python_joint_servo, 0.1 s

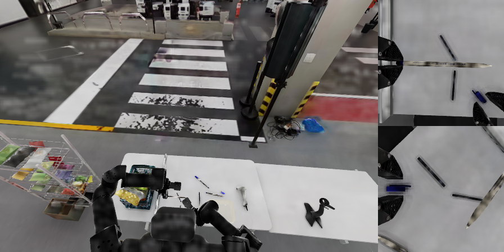R joints -16 -32 49 -113 -61 68 -36, 300 -47 48, 29 24 -93, 65 -76 0, 26. L joints -93 33 -114 -108 50 62 -25, 395 132 145, 0 -4 -100, -100 1 0, 6. Camera -56 -59 1377, 70 3 -72, 5 -100 1
right.servo_j([-0.284, -0.554, 0.852, -1.979, -1.060, 1.192, -0.627])
right.gripper.move(0.026)
left.servo_j([-1.617, 0.578, -1.994, -1.879, 0.878, 1.077, -0.434])
left.gripper.move(0.006)

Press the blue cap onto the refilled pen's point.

right.servo_j([-0.276, -0.548, 0.847, -1.967, -1.063, 1.186, -0.632])
right.gripper.move(0.027)
left.gripper.move(0.000)
